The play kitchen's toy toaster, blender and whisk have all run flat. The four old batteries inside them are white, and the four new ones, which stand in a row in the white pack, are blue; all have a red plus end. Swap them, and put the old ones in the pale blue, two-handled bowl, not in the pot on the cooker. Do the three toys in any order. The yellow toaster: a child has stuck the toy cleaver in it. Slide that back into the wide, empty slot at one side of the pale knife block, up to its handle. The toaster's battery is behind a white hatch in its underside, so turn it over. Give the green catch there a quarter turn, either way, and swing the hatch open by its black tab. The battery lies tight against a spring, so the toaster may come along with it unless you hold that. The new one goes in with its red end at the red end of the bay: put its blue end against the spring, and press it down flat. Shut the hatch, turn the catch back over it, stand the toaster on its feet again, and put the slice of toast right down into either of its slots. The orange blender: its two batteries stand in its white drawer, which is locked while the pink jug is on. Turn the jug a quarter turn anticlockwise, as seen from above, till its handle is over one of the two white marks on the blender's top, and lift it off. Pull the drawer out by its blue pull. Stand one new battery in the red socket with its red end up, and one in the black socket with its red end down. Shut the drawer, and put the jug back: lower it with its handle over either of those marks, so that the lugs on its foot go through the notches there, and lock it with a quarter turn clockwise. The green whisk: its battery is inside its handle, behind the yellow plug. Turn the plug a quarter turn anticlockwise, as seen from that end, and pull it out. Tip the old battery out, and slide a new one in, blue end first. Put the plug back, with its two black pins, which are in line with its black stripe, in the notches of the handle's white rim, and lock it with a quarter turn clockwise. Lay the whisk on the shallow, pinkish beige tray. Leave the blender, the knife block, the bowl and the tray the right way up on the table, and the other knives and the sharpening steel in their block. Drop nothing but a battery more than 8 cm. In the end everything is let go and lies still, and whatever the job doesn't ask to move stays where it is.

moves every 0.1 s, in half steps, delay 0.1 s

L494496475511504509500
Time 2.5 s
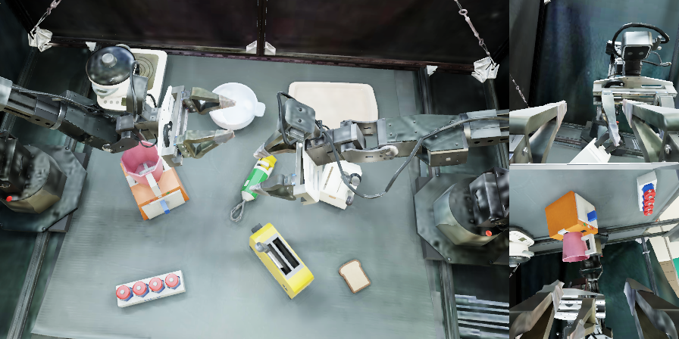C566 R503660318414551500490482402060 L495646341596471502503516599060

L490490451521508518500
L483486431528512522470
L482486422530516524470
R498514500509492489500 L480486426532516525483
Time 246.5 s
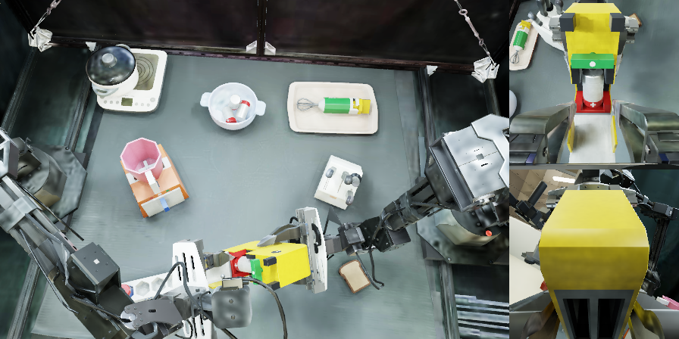C566 R506674287406476475486461591048 L495670282558570541485460590038

hold
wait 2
L508506505
L515512509
L517516513
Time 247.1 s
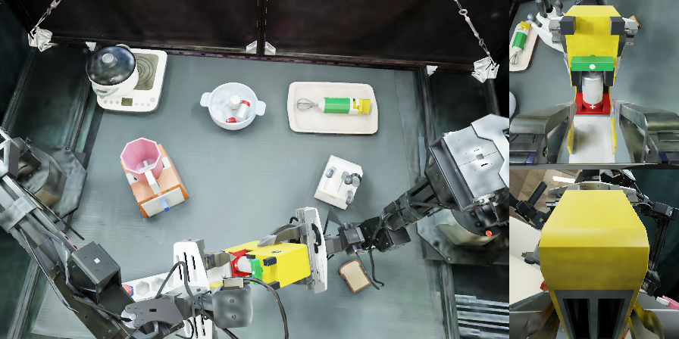C566 R506674287406476475486461591048 L497671282559570540485460591038

L515518513502498502500
L513516511
L513514509
L512512507
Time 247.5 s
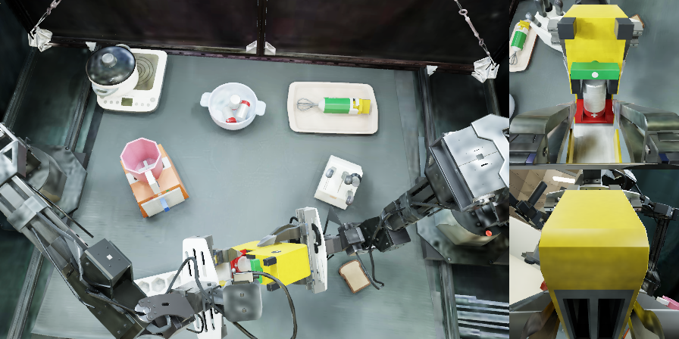C566 R506674287406476475486461591048 L499673284558571541485460590038

L512510507
L510510505
L506506502
hold
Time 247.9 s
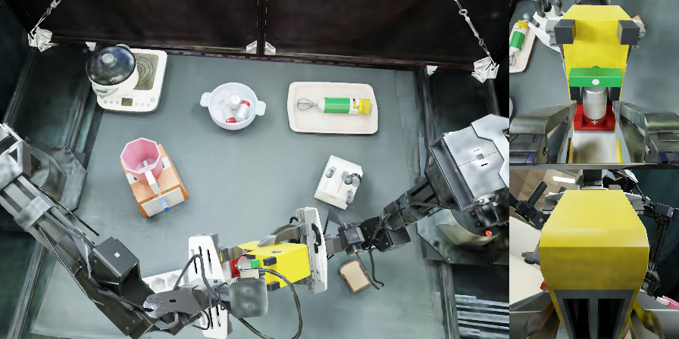C566 R506674287406476475486461591048 L501674285558571541485460590038

hold
hold
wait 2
L500500500500500500462
L500500500500500500462
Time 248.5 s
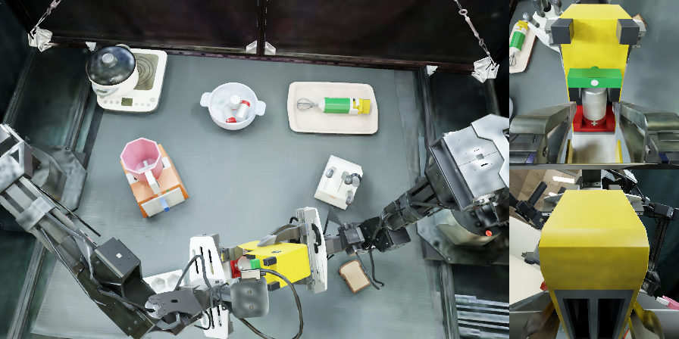C566 R506674287406476475486461591048 L501675285558571541485460590032

L500500500500500500476
L500500500500500500476
L500500500500500500476
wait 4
L477468482498500498490
L453438464494502496490
L437422453494504496490
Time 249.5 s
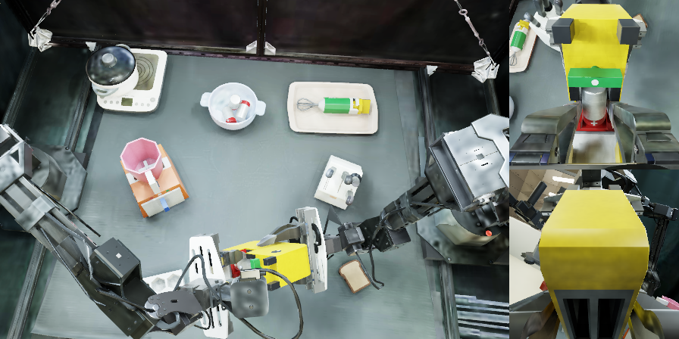C566 R506674288406476476487461591048 L500674285557571542484459590025

R500504498 L432418449494504496490
R500504500 L459418483486488495490
R500504500 L487418515478474494490
R500504500 L506438553476466496490
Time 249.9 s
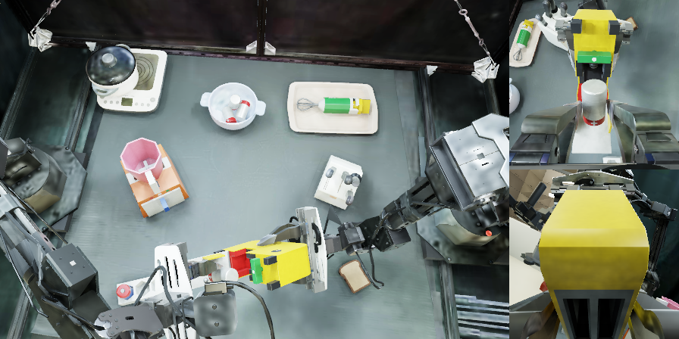C566 R506674288406475475487461591048 L491662279557571540482463591025

R500504500 L512462577478462500490
R500504500 L512480579482468503490
R500504502 L508492579484470503490
R500504500 L504496581484472501490
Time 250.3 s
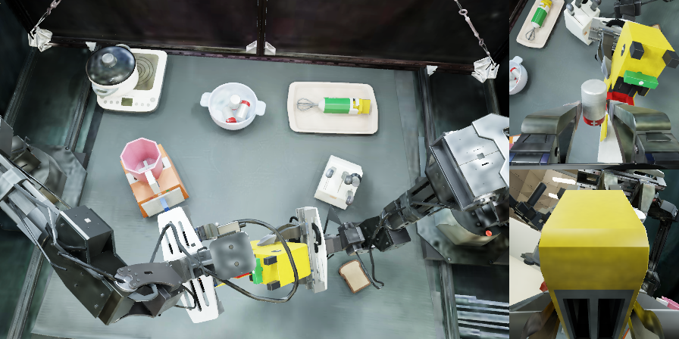C566 R506674288406475475487461591048 L493656291548576543464473589025

L502502584486472501490
L499504562490480501490
L497508562492480501490
L495514568490480503490
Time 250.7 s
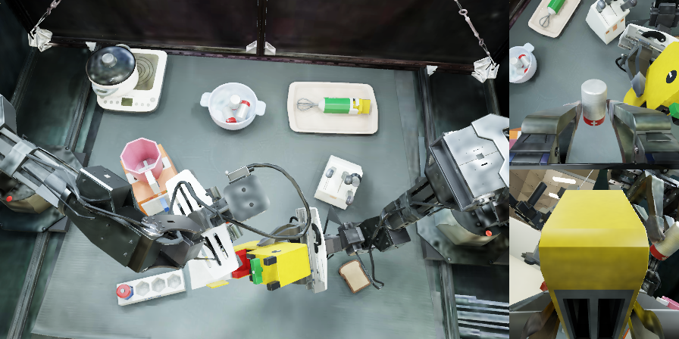C566 R506674288406476475486461591048 L494656303542580544451479585025

L496516580488476503490
L497512568492480501490
L495512566492480501490
L491516566490478501490
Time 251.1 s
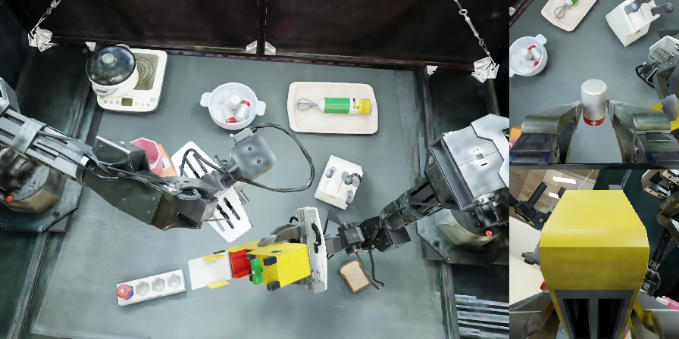C566 R506674288406476475486461591048 L495659316535582545441483579025

L492522578488476503490
L493516566492480503490
L491518564492480501490
L491520566492478501490
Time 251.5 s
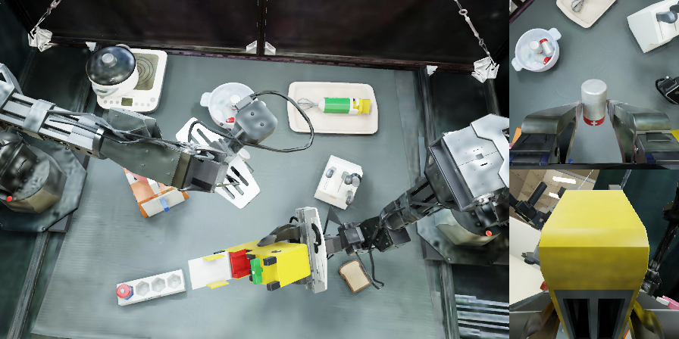C566 R506674288406476475486461591048 L495662328528585544431486571025

L490524575490476501490
L491520564492480501490
L487522561490480501490
L487524563490478501490
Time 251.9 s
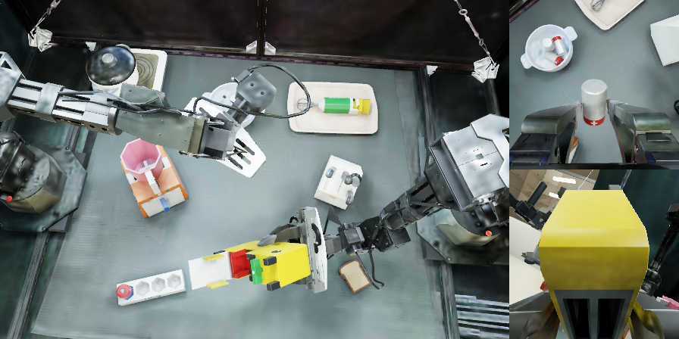C566 R506674288406476475486461591048 L494665340523587543423489563025

L486528575490474501490
L487522563492480501490
L487526559492480501490
L487532559490480501490
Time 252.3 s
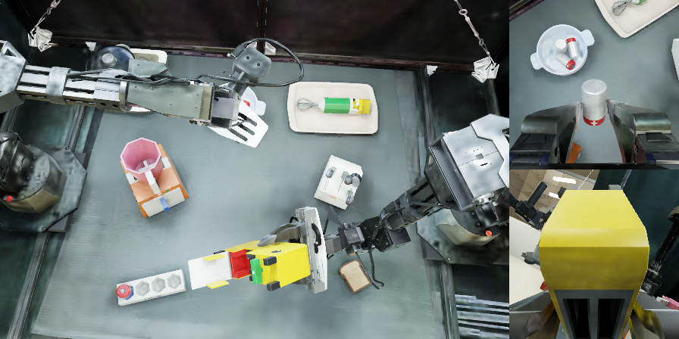C566 R506674288406476475486461591048 L493668351518589542416492553025

L487538569488476501490
L488534557492480501490
L486538557492478501490
L484542557490478501490
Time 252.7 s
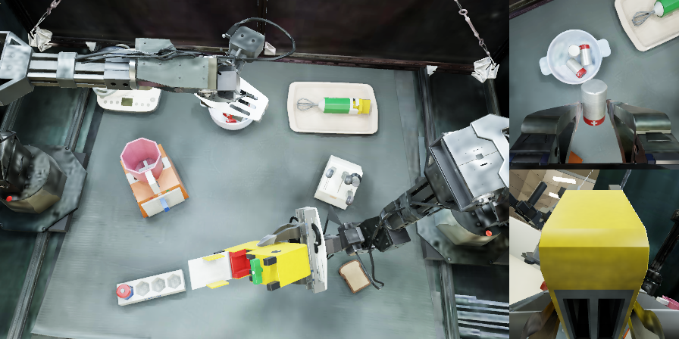C566 R506674288406476475486461591048 L492671362514591539410495543025

L483546567488474501490
L484538557490478503490
L484542553490478501490
L486546553488476499490
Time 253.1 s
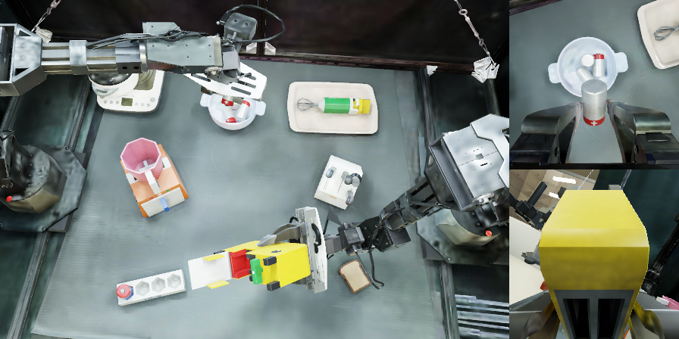C566 R506674288406476475486461591048 L490677374509593536405497530025

L485550561486474499490
L484540547490480501490
L487548537490478499490
L492556525488478497490
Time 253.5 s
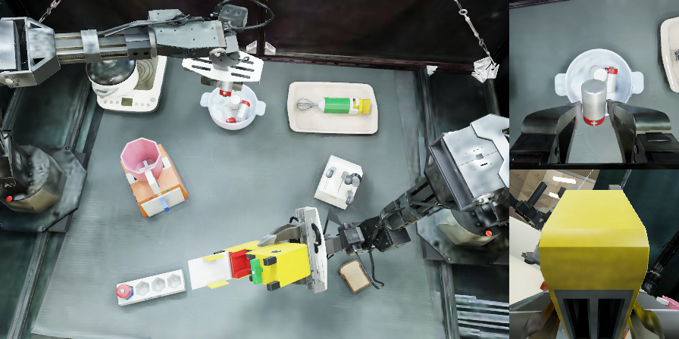C566 R506674288406476475486461591048 L488684383505595532401500517026

L492564523488478497490
L489546517492484499490
L490542505494492502490
L494542496
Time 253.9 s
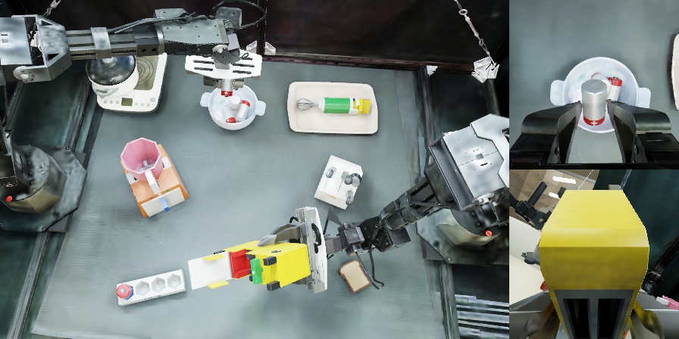C566 R506674288406476475486461591048 L488691387505596528400502508026

L495544492
L492540493
L492532493
L490528495
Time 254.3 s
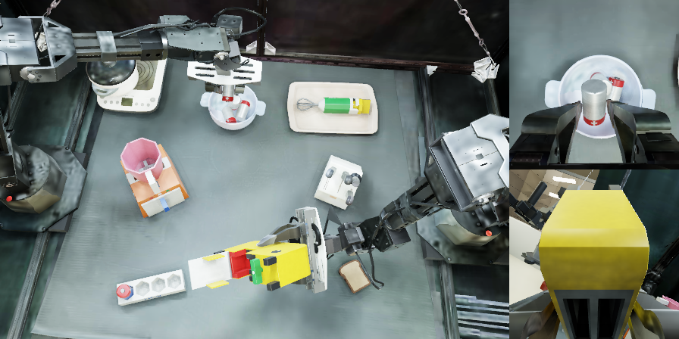C566 R506674288406476475486461591048 L488696387505596528400503508026

L490528495
L492528495
L492528495
L490522495
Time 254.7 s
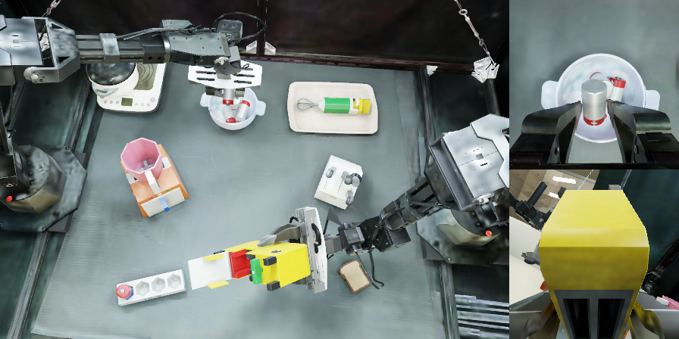C566 R506674288406476475486461591048 L489699387505596527400503508026

L490516495
L490512495
L490510495
L490510495
L490510495
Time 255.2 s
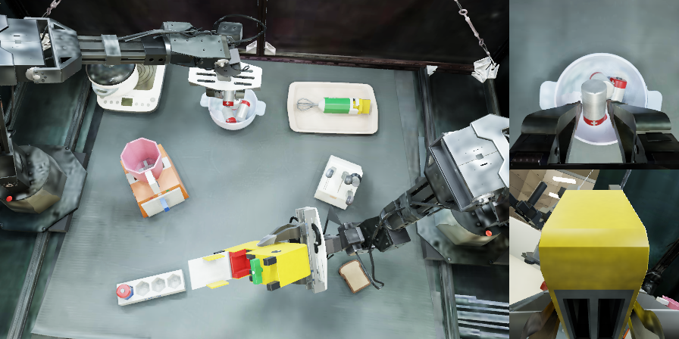C566 R506674288406476475486461591048 L488700387504596527400502508026

L492508495
L496504498
hold
hold
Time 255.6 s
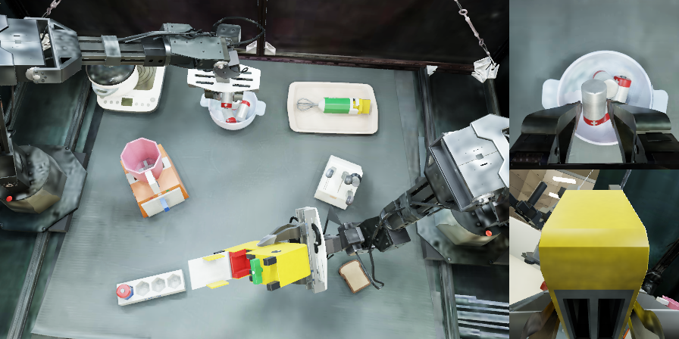C566 R506674288406476475486461591048 L487701386504596527400502508026

hold
L502498500500500500514
L500498500500500500513
L500500500500500500512
hold
L508454503502502496500
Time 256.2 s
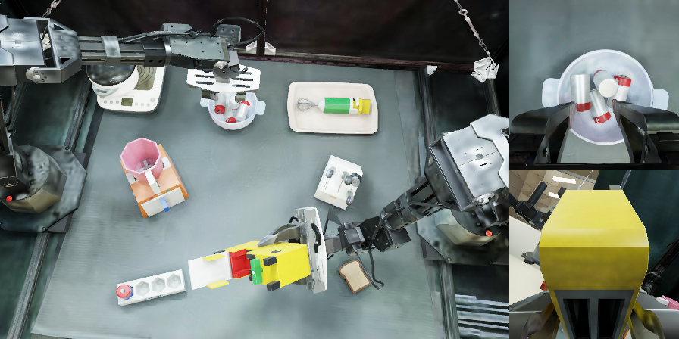C566 R506674288406476475486461591048 L487701386504596527400502508038

L510410505503502492500
L509394467494508494500
L501402430484516497500
L491446409480516502500
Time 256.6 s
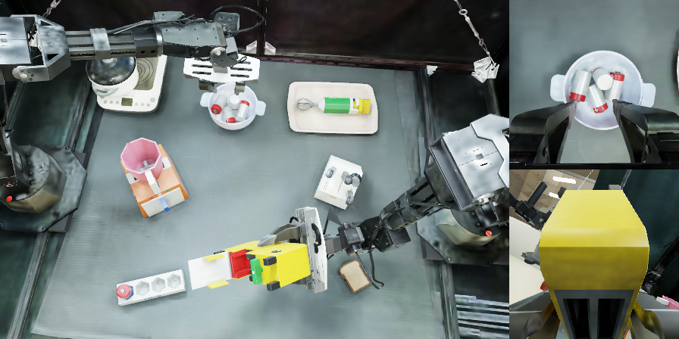C566 R506674288406476475486461591048 L486689383504597523401502510038

L487480403480514504500
L481502406479512506500
L485506435485510507500
L485504435488510505500
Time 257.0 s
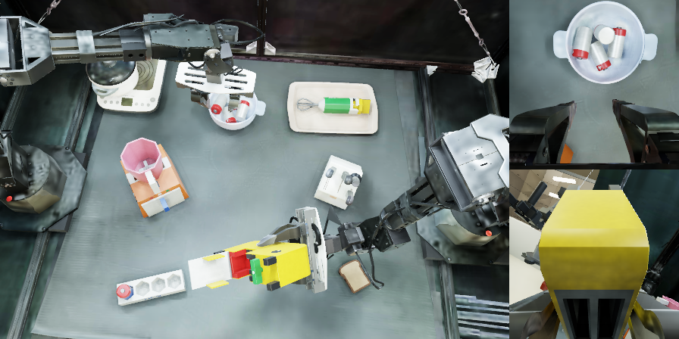C566 R506674288406476475486461591048 L484688369502599511401500515038

L486502425486510505500
L485500409484512505500
L491500431488510503500
L487500431488510503500
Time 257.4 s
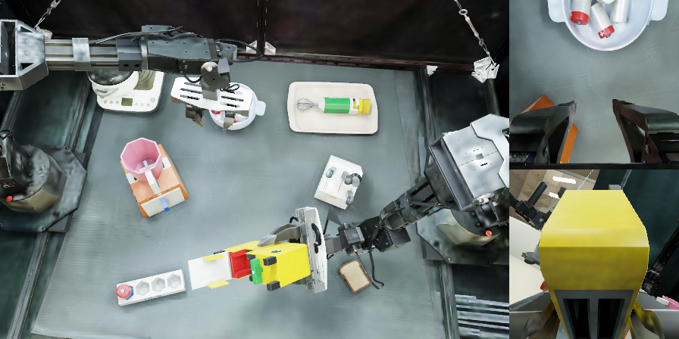C566 R506674288406476475486461591048 L482689359499600504402499519038

L486500425488510503500
L483502410486514505500
L487500429488512503500
L485502429488510505500
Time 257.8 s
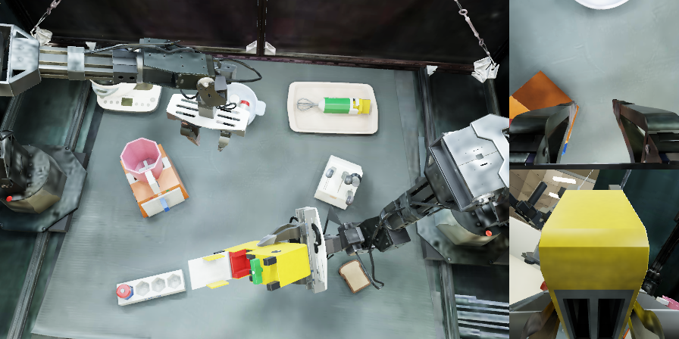C566 R506674288406476475486461591048 L479689347497600496403498524038

L484502425486510505500
L479502410484512505500
L485502429488510503500
L483500431488510505500
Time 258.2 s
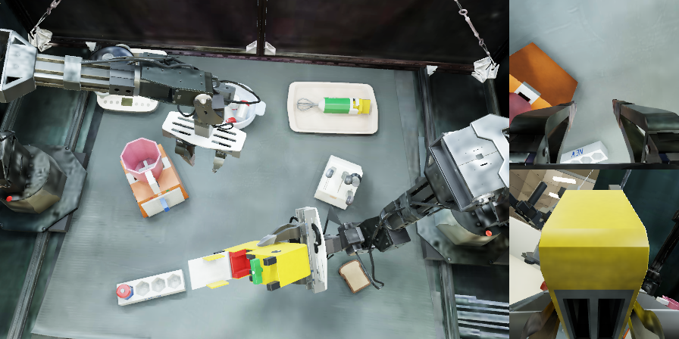C566 R506674288406476475486461591048 L477690334494599488404498529038

L480502424486510505500
L475502412483512507500
L481500432490510505500
L477500432490508505500
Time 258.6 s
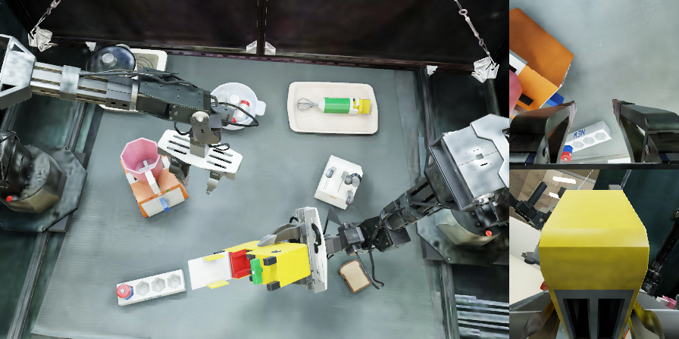C566 R506674288406476475486461591048 L474691324491598481406497533038

L472502426486508505500
L464502413483510507500
L473502434488508505500
L469502437488510505500
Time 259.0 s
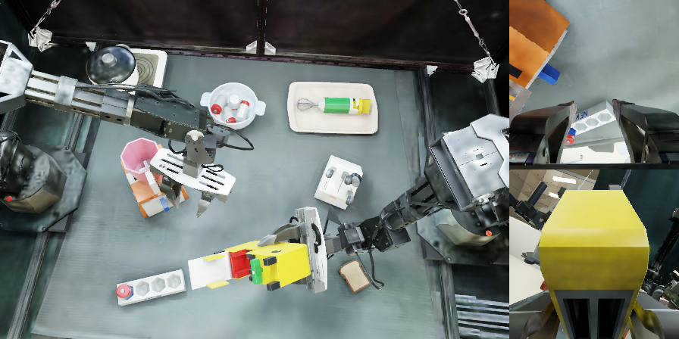C566 R506674288406476475486461591048 L469692312486595474408497538038

L459502435485510507500
L448504424483510509500
L460502441488508505500
L456504445486508505500
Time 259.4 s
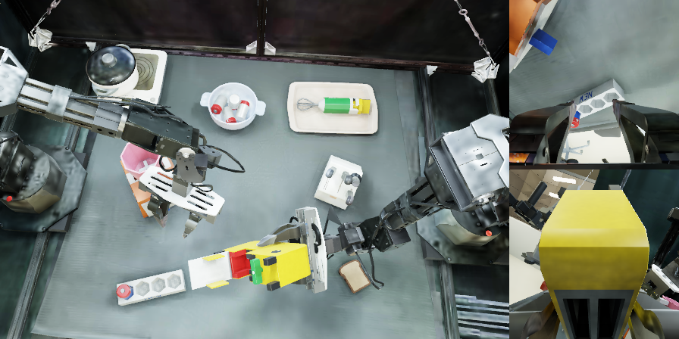C566 R506674288406476475486461591048 L463692302481592467409496542038

L446506444483510507500
L435510435481510509500
L452506450487508507500
L450512450487508507500
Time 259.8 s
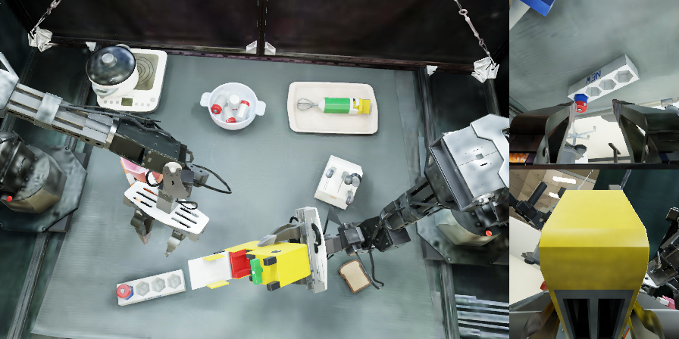C566 R506674288406476475486461591048 L456694295477589461411496545038

L444518450485508509500
L440522447483510509500
L449518454485508507500
L463520463492504505500
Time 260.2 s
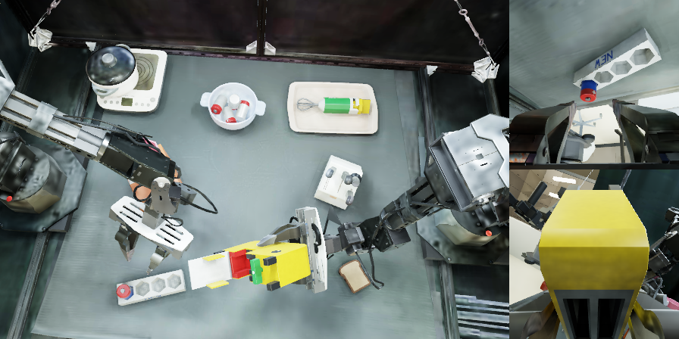C566 R506674288406476475486461591048 L448697287471585455413496549038

L472524470494502504500
L478526474
L480526478
L481522481
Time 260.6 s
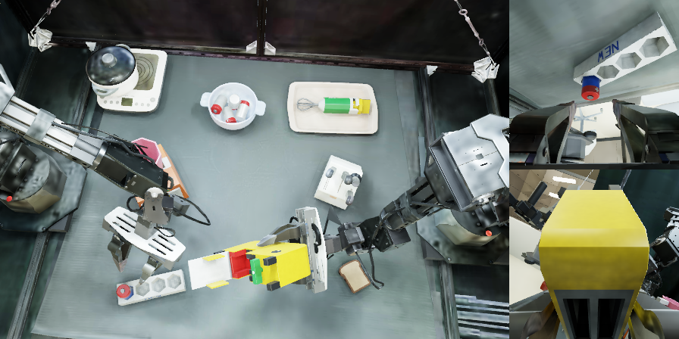C566 R506674288406476475486461591048 L444700283471583452413498549038

L481520483498504504500
L483518485498504504500
L481520485498504504500
L481520485
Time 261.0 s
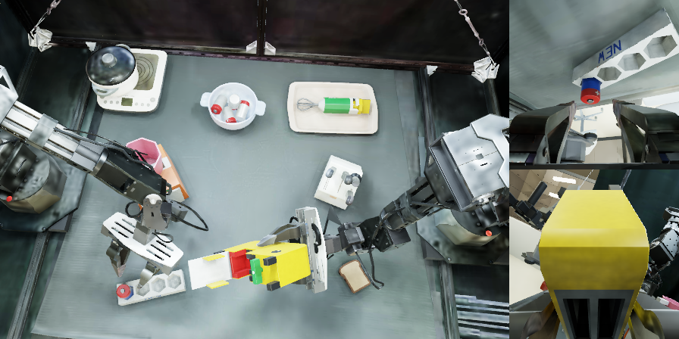C566 R506674288406476475486461591048 L443702282471583452413498549038

L485516487
L487510491
L488506493
L488506493
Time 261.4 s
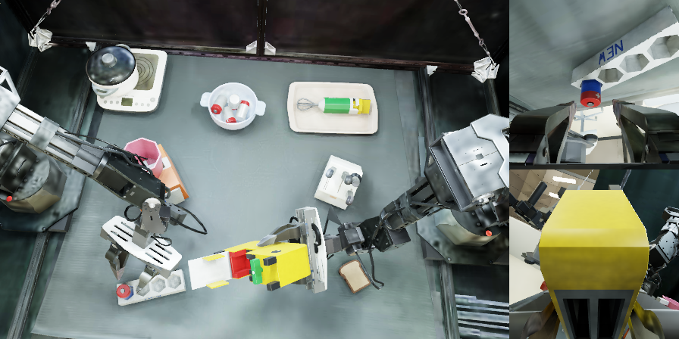C566 R506674288406476475486461591048 L443704281471582452413498550038

L486506493
L486506493
L492504495
L494502498
hold
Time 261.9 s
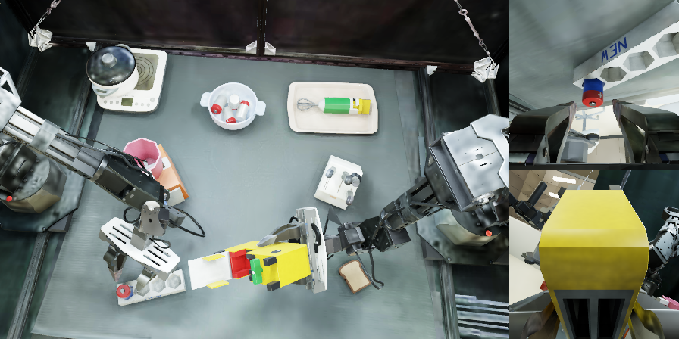C566 R506674288406476475486461591048 L441704280469582452414497551038

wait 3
L496508496502500502500
L495514492
L493518489
L493516491
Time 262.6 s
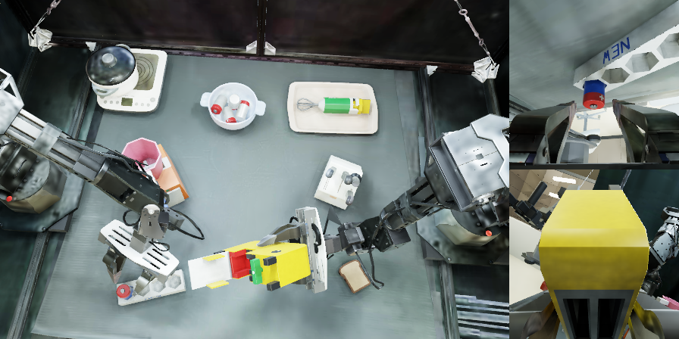C566 R506674288406476475486461591048 L440706279468582452414496551038

L493514491
L495514492502500502500
L495512492
L496508494
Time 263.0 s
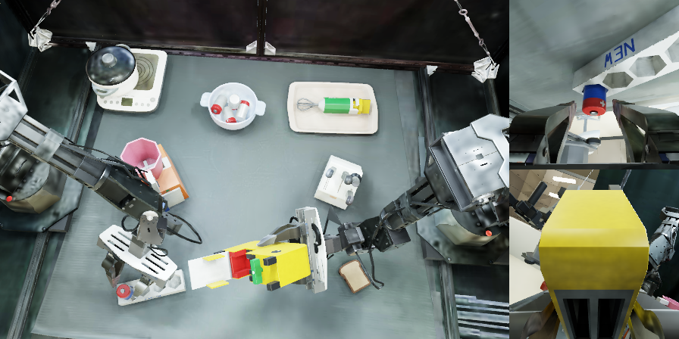C566 R506674288406476475486461591048 L439709277467582453414495551038

L500504498
hold
hold
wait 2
L500500500500500500462
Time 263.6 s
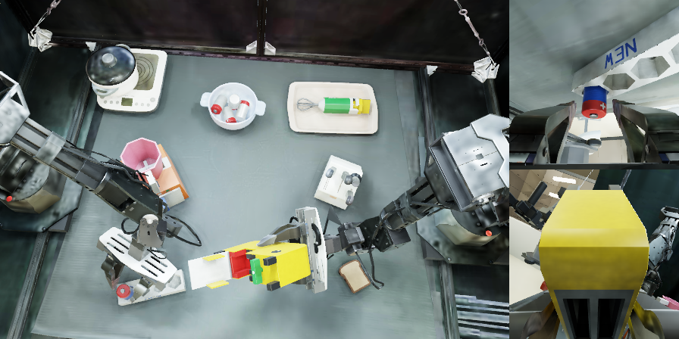C566 R506674288406476475486461591048 L439710277467582453414495551038

L500500500500500500462
L500500500500500500475
L500500500500500500476
L500500500500500500476
hold
L506460496498500498490
L514422495496498494490
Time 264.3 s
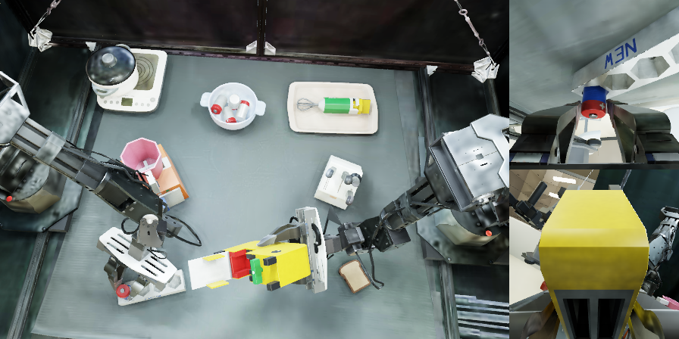C566 R506674288406476475486461591048 L438709277467582453414494551026

L515410493503502486490
L514422495509504483490
L506450496520508477490
L506468498526510472490
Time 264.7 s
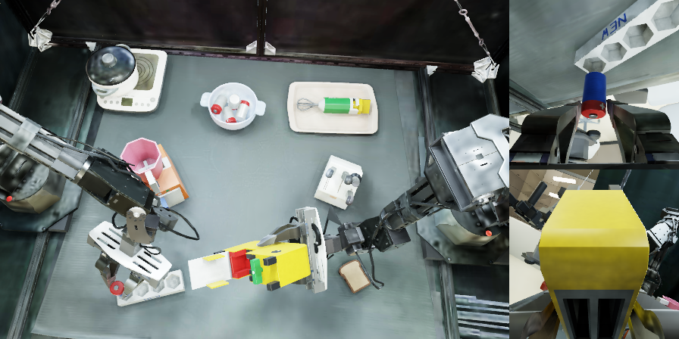C566 R506674288406476475486461591048 L439698277471585457414496551026

L504482498531512466490
L502484498533514464490
L498490504533514466490
L493496510532516468490
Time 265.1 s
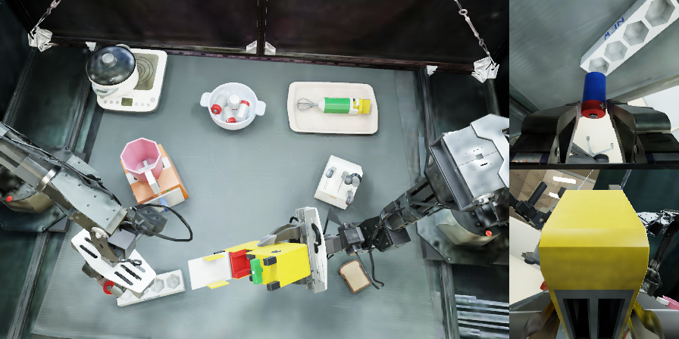C566 R506674288406476475486461591048 L437696277485597479418499557026

L495500512533514466490
L495502514533514466490
L495502516531516466490
L495502518531518464490
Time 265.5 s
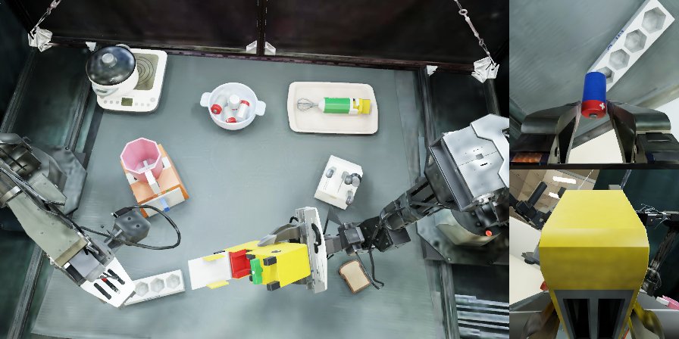C566 R506674288406476475486461591048 L434697279502600499422502563026

L494506520531518464490
L494508520531518464490
L494512526531518466490
L496514528531520466490
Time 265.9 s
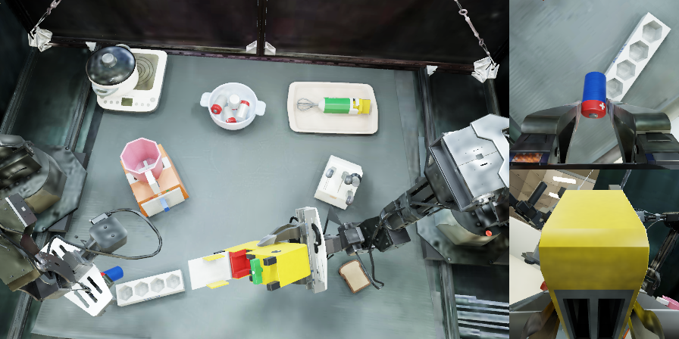C566 R506674288406476475486461591048 L432699283522596517428504570026

L497516534533520464490
L497520534533522464490
L497518534531524464490
L499516534531524464490
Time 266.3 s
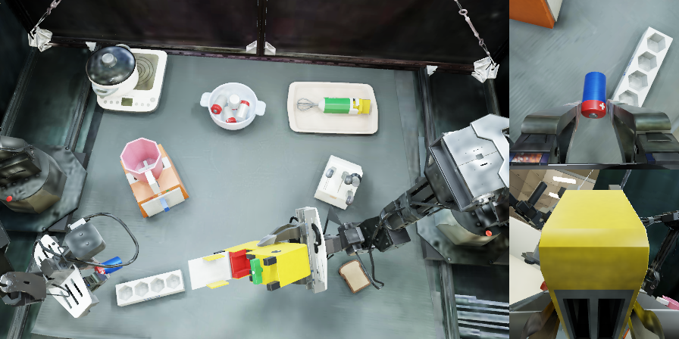C566 R506674288406476475486461591048 L430703288543586529437505578026

L501514536529524464490
L501514536529524464490
L504514530527526464490
L506512527527526464490
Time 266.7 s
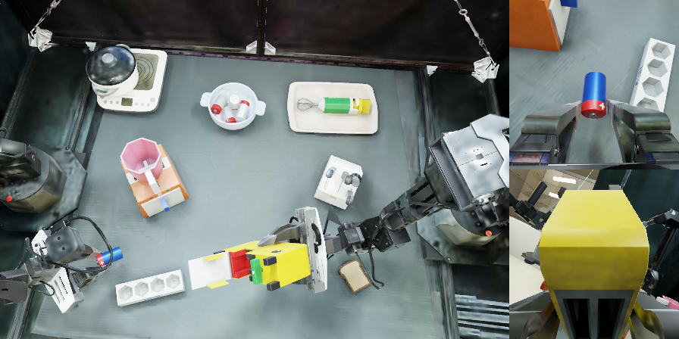C566 R506674288406476475486461591048 L429706294563570535448504585026

L507520517520520475490
L507524509513512487490
L506524504506506494490
L504520502504504496490
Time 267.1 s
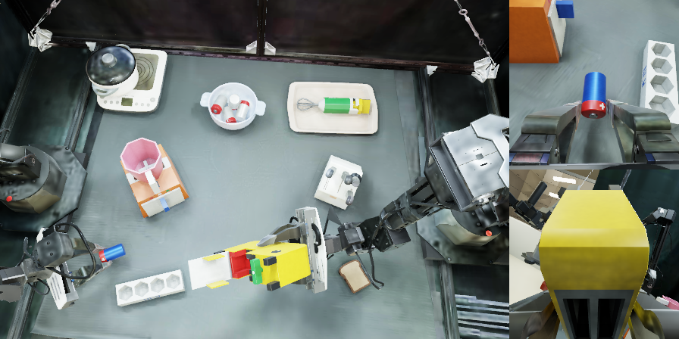C566 R506674288406476475486461591048 L429710296572560535455502589025

L504518502504504496490
L504516504504504496490
L504516504
L502516502
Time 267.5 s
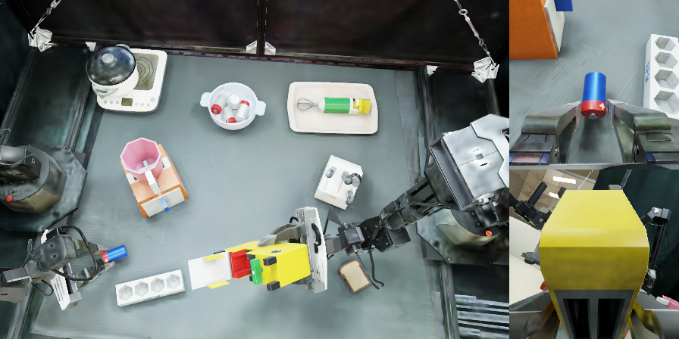C566 R506674288406476475486461591048 L430714296573559535455502590025

L502512502
L502504502
L504500502
L504500502
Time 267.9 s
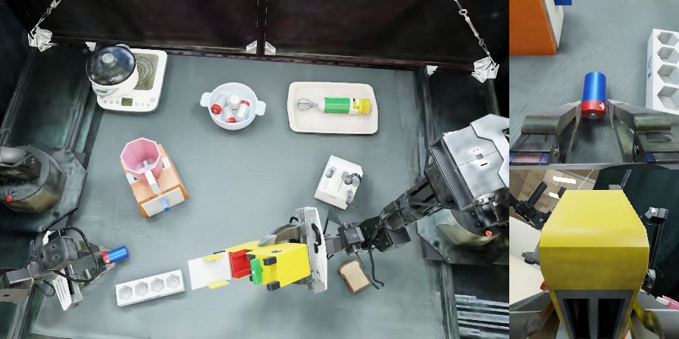C566 R506674288406476475486461591048 L430715296573559535456502590025

L504500502
L504498504
L502498504
hold
hold
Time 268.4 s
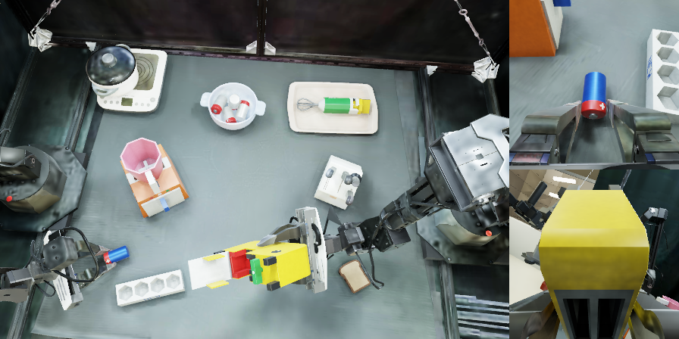C566 R506674288406476475486461591048 L430715296574558535456502590025

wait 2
L500506500500500498490
L500512502
L500514502502500498490
L500514500502500498490
L500516500502502496490
